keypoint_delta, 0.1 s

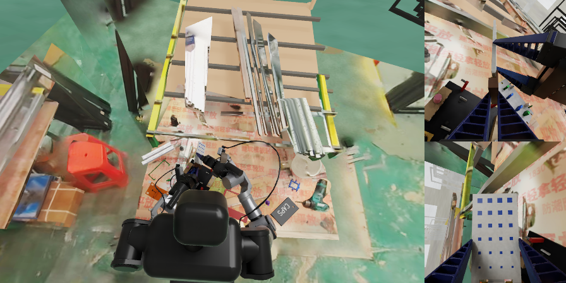R -50 1201 466, -61 41 68, 54 84 -1, 71. L -74 1212 390, 43 33 84, 82 -53 -21, 12. Camera 1379, 1 91 42, 100 -1 0

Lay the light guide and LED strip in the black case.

R500500500507511500494490500 L500500505490507503510494498
